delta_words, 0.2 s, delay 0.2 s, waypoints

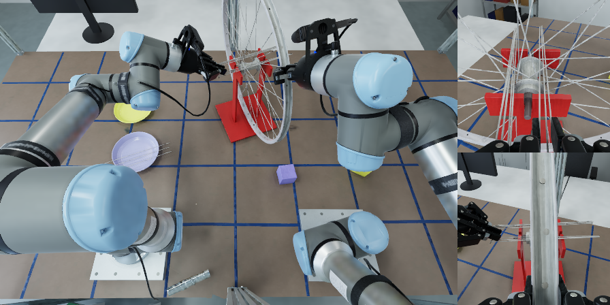R 142 451 472, -26 64 72, 94 0 34, 24. L -25 588 616, 77 56 30, 36 0 -93, 15. Camera 942, 0 89 46, 100 0 0

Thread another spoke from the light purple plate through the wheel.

R left 1 up 1 tipaway 0 close 24 L up 30 close 1
